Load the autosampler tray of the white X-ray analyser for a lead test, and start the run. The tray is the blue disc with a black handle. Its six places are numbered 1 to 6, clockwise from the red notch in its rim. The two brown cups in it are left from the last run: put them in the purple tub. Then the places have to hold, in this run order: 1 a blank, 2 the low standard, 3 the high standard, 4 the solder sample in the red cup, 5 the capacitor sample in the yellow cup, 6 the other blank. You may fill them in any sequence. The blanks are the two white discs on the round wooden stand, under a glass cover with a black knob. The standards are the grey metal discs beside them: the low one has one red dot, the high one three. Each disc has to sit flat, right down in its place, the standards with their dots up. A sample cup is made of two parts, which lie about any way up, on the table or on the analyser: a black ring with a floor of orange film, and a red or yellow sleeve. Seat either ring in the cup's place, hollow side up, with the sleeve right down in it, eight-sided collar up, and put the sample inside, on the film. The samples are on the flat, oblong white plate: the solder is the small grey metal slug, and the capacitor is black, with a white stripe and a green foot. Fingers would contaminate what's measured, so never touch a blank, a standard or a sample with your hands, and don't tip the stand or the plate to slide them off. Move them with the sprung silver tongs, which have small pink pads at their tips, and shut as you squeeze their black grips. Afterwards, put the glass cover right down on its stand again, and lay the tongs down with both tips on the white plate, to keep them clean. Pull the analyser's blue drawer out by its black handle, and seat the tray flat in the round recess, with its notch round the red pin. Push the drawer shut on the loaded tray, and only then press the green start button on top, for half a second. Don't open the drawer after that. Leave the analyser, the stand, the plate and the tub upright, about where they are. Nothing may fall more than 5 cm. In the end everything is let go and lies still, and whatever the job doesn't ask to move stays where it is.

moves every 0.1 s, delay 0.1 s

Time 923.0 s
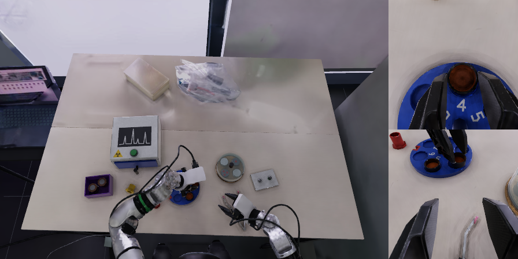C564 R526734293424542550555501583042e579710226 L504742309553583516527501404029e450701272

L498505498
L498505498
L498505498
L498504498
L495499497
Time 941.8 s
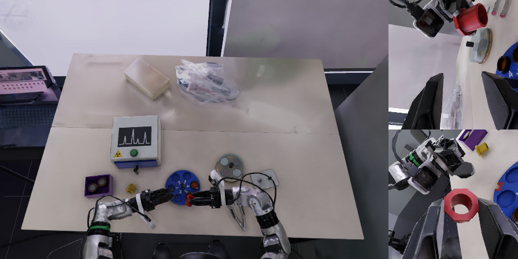C564 R497723291402519498512573567030e565714256 L484723297595500531508597477036e432708246

R474515493521499489490 L485502510477490493500
R474515494521499489490 L484503510477490494500
R474515493520499489490 L484503510477490495500
R473516493521499489490 L485502510478490494500
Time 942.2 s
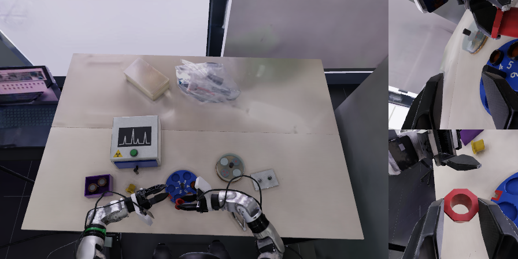C564 R487728288405532502519552583030e561717256 L480723300592504540516587453036e429703245

R473515494521499489490 L485502509478490494500
R473515494521499489490 L485503510478490494500
R473516494521499489490 L484503510477490495500
R473517493522498489490 L484503509477490495500
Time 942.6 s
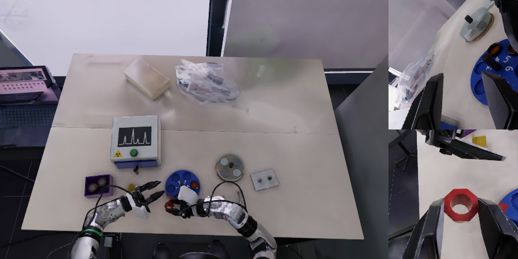C564 R478733287410543510523528593030e555719257 L475724303587511548527571435036e427698244

R475524493520498490490 L484503509477490495500
R479528495518499492490 L486503508479491495500
R486523497512500494490 L489503507485493496500
R494513498507500497490 L488503506485493497500
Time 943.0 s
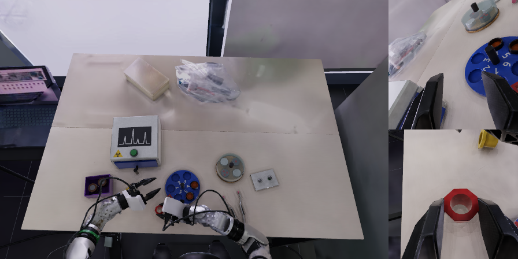C564 R470740285415550517523505597030e550720257 L471725306583519552537551422036e425693243

R498505499 L485503507482492497500
R499501499 L483503508479491496500
R499502500 L483503509478490495500
L484503508480491496500
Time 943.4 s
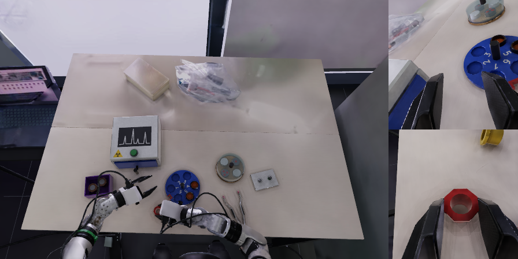C564 R469742285416550519523501597030e549720257 L467725308580527554545532417036e424689243

L485503507482492497500
L487503505485493497500
L490503503490495498500
L490502503491496499500
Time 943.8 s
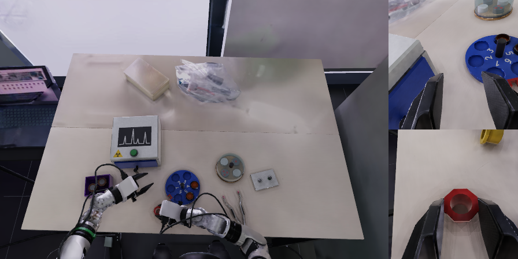C564 R469743285416550520523500597030e549720257 L464726310577535554553513416036e424686244

L489501505490496499500
L487501506489494499500
L487502505490494499500
L489502503494496500500
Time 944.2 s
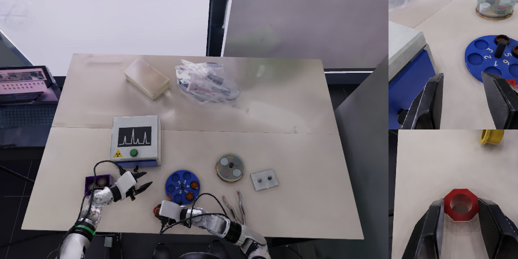C564 R468743284416550520523500597030e549720257 L463726311576539552556502417036e424685245

L492500502497497501500
L493500502
L494499502
L495499502
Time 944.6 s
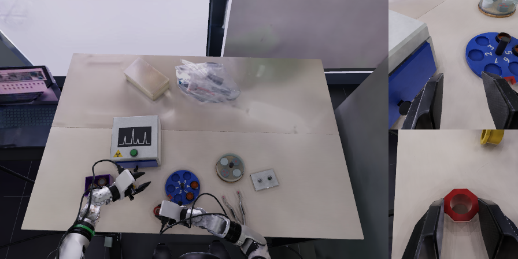C564 R468743284416550520523500597030e549720257 L462727311575541552558498418036e424685245

L495499502
L495499502
L496499502
L497499502
L498499501
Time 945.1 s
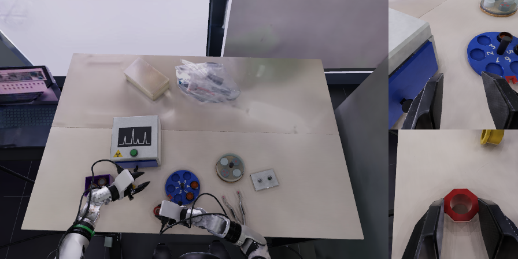C564 R468743284416550520523500597030e549720257 L461727311574542552558498419036e424685245

hold
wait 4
R500500500500500500514 L512500502
R500500500500500500509 L523500504500501500500
R502493499500500500507 L536500505
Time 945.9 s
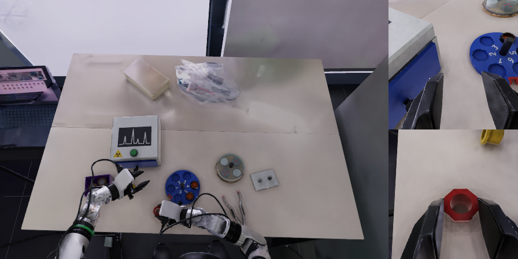C564 R468743284416550520523500597035e549720257 L462726312573541554559499420036e424685245

R504487499 L542503505500503500500
R506484499 L539504504499503501500
R516484500500504500500 L538505504499503501500
R525484500500508500500 L540505504499503502500
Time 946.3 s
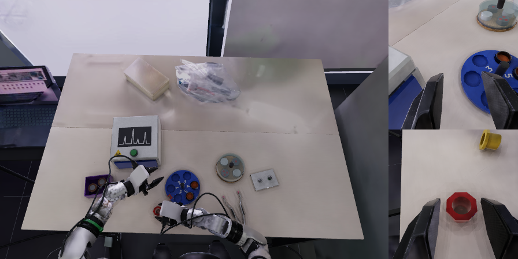C564 R470739284416550520523500597039e550720257 L474725315575540553558499419036e426687249

R529484498500509500500 L540505503499503501500
R532488498500511500500 L540505503499503502500
R536493499500513500500 L541505503
R536496499501514501500 L541504503500502502500
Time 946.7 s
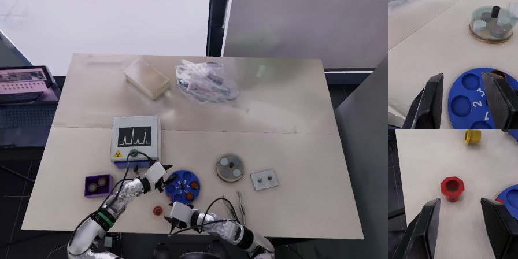C564 R480735283419550530535501594039e555722251 L488725317576540551557498418036e429691255

R537497499502514501507 L540504504500502502500
R537497499502514501507 L541503504500503502500
R535496500502513501500 L540503504500503502500
R535496500502513501500 L538503506
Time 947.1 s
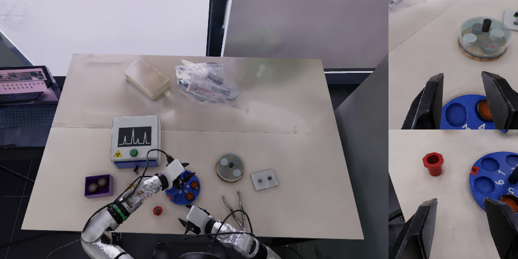C564 R494736282426550544552501586045e563722239 L502725319577541550555498417036e435695262

R537497500502514501500 L540503506501502502500
R536498500502514500500 L539502506501502502500e528513518
R536497501502514500505e522482470 L538503506501502502500e530512517
R537497500502514501505e522477469 L538500509502502502500
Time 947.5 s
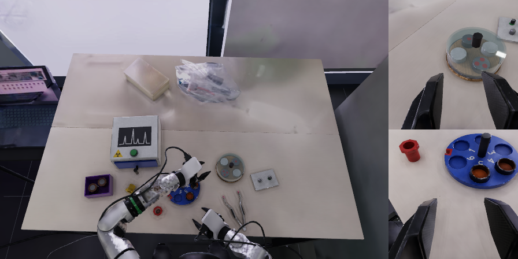C564 R507736281435550557566501575046e570719227 L516727320577542547553497416036e445699269

R534497499502513502500 L537498510503501502500
R534495500502514502500 L537504510502501502500
R538496501503515501500 L538512509502502502500
R536497500502513500500 L534512509502502502500
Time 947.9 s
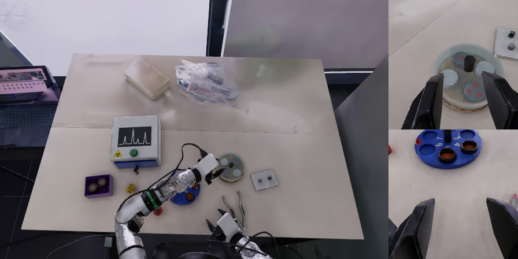C564 R520736280446549568579502562050e575712215 L529727324578542547553497415036e455701274

R536498501503513500508 L521506505503502501500
R535500501502512499508e505478480 L510501501503502501500
R533501500501512499500e504479483 L507497498503503501500
R523499500501508500500 L507497496503503501500
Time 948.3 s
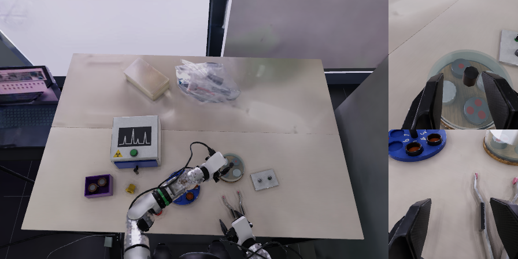C564 R532736280458548577588500548057e575705205 L534730326577542548554497416036e462702275

R518503501500507501500 L508497495503503501500
R515507502500506500500 L509496495503503501500
R513509501499505500500 L507496496502503500500
R511509499499504499500 L505497498
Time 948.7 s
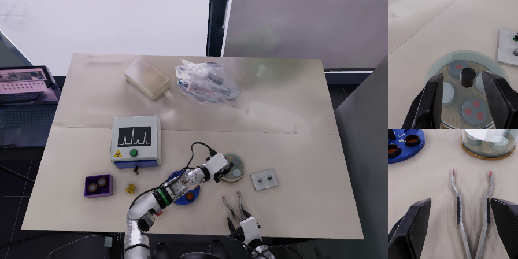C564 R539737282465546582592500539057e575703202 L535730326577542547553499415036e463702275

R510508499499503499500 L503499498
R509507499499503499500e504495501
R508507499498503500500e504494501
R507507498498503500500
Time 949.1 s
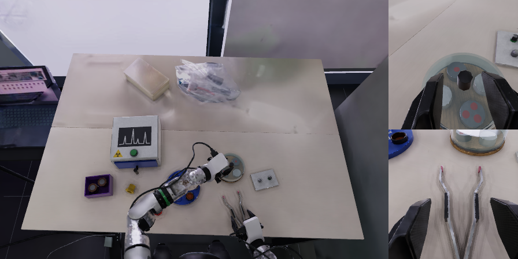C564 R542739282469546583594499535057e575703202 L536730325578542547552499414036e463702276

R506507498498503501500
R504505497
R502504496
R500503496
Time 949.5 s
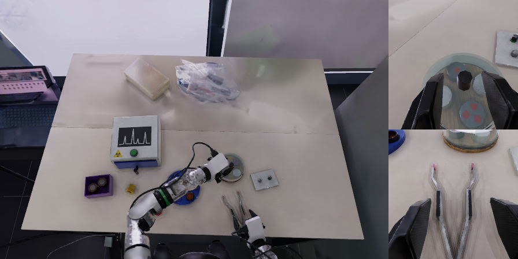C564 R544740283472546584595500532057e575703202 L536730325578542547552499414036e463702276

R500503496
R500503496
R500503496
R500502497
R499501498
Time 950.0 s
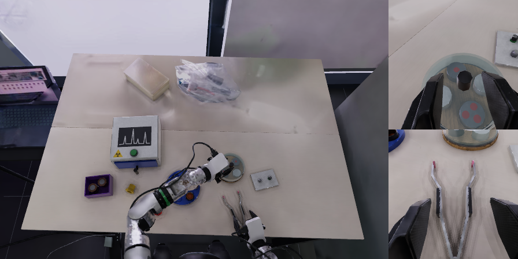C564 R544740282472547584595500532057e575702202 L536730325578542547552499414036e463702276

hold
hold
hold
hold
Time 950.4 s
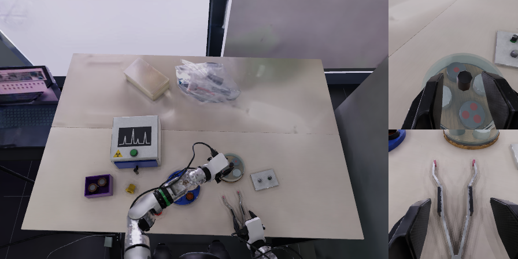C564 R544740282471547584595500532057e575702202 L536730325578542547552499414036e463702276

R498506501
R496510502
R497512503
R498510503
R499509504
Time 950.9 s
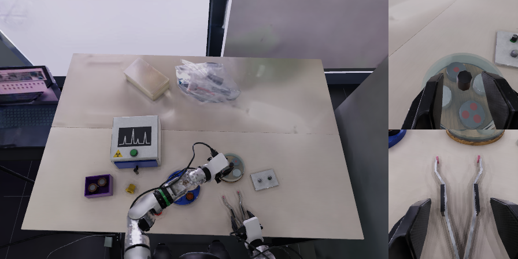C564 R543743282471547583595501532057e574704203 L536730325578542547552499414036e463702276

R499508504
R499508504
R499508504
R499505503
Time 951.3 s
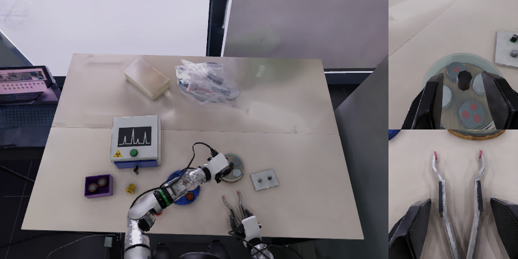C564 R542746284471548583595501532057e573707204 L536730325578542547552499414036e463702276

R499503502
hold
R500500501501500500470
R500500501501500499470
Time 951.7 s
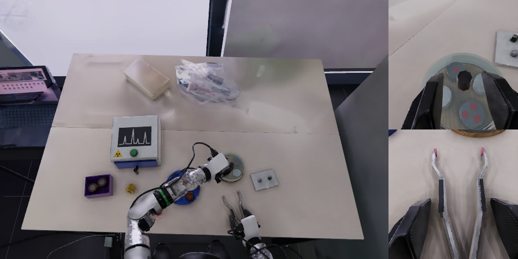C564 R542747284471548583595501532051e573708204 L536730325578542547551499414036e463702276

R500500501501500499483
R500500501500500500495
hold
hold
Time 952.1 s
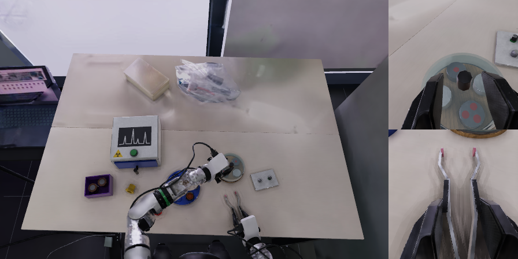C564 R542747284471547583595500532032e573708204 L536730325578542547551499414036e463702276

R501500500500500500506
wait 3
L502504501
L504508501
L502511502
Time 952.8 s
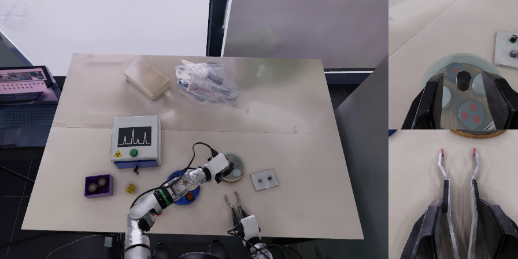C564 R542747284471547583595500532032e573708204 L537730325578541546551499414036e463702275

L502511502
L501509504
L501509504
L502509504
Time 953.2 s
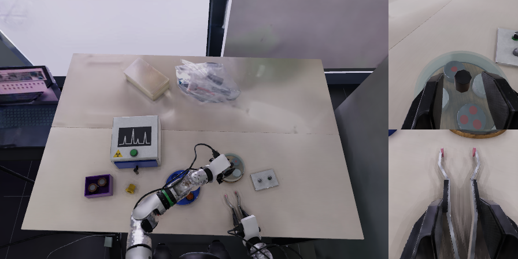C564 R542747284471547583595500532032e573708204 L538733325578541546551499414036e466704275

L501508503
L499506503
L499503501
L499502501500499501464
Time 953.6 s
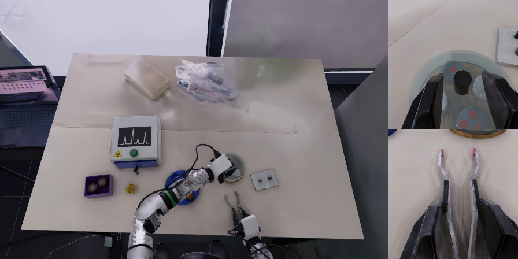C564 R542747284471547583595500532032e573708204 L539735326578541546551499414036e467704275

L499502501500499501464
L499502500500500501479
L499502500500500501484
L499502500500500501484
